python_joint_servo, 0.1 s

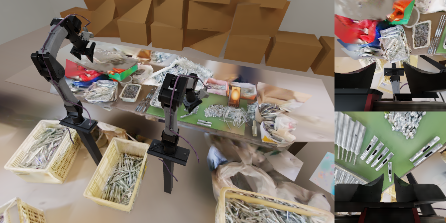R joints -3 89 56 -41 12 42, 298 -337 55, 27 -22 -94, -73 -69 -5, 31. L joints 11 86 109 -86 4 10, 277 358 296, 46 2 -89, 1 -100 -1, 87. Camera -500 -481 839, 66 25 -71, 35 -94 0
right.servo_j([-0.057, 1.548, 0.981, -0.711, 0.201, 0.735])
right.gripper.move(0.031)
left.servo_j([0.199, 1.498, 1.906, -1.510, 0.074, 0.168])
left.gripper.move(0.087)

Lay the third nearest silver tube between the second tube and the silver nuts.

right.servo_j([-0.043, 1.554, 0.984, -0.711, 0.179, 0.718])
right.gripper.move(0.032)
